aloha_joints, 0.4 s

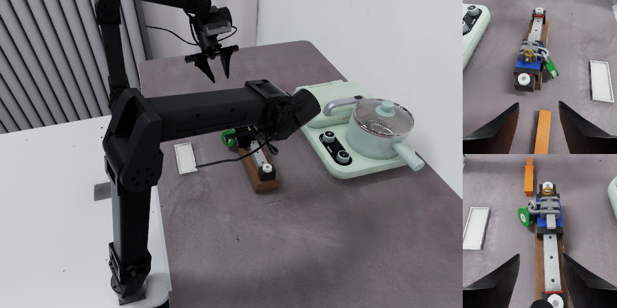R joints 18 104 89 -56 -42 -64, 347 -73 169, 3 71 -70, 100 -2 2, 45. L joints 4 97 78 -67 49 84, 327 197 170, 11 -75 -65, -99 -14 -1, 43. Camera 136 -619 687, 19 68 -71, 96 -27 -1
[0.062, 1.687, 1.368, -1.163, 0.860, 1.470, 0.49, 0.308, 1.812, 1.557, -0.981, -0.730, -1.119, 0.52]

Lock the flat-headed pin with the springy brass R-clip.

[0.060, 1.683, 1.374, -1.179, 0.864, 1.476, 0.51, 0.310, 1.810, 1.545, -0.992, -0.728, -1.125, 0.52]
